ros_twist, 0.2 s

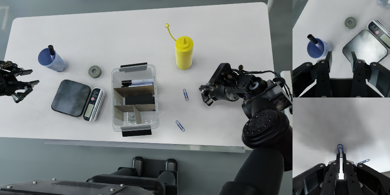R 414 -265 15, 27 50 -82, -87 50 2, 8. L 375 310 237, 47 -22 -86, -78 -55 -29, 38. Camera 161 -193 851, 24 17 -95, 7 -98 -16

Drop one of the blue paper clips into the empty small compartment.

right_twist: {linear: {x: 0.011, y: 0.000, z: 0.010}, angular: {x: 0.01, y: -0.02, z: 0.00}}
right_gripper: {position: 0.000}
left_twist: {linear: {x: 0.000, y: 0.000, z: 0.000}, angular: {x: 0.00, y: 0.00, z: 0.00}}
left_gripper: {position: 0.039}
